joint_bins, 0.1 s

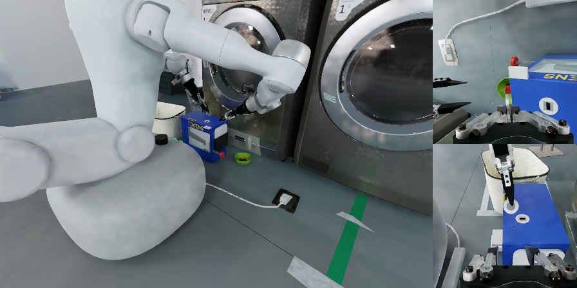R joints -5 29 -53 88 41 5 -51, 413 -107 307, -1 83 -56, 100 2 1, 40. L joints 8 -41 46 -111 45 -24 45, 414 0 320, 20 -55 -81, 8 83 -55, 4. Camera -395 -740 728, 67 56 -49, 64 -77 0

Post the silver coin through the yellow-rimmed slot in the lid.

122 131 126 114 127 142 127 105 124 133 130 131 152 105 107 0
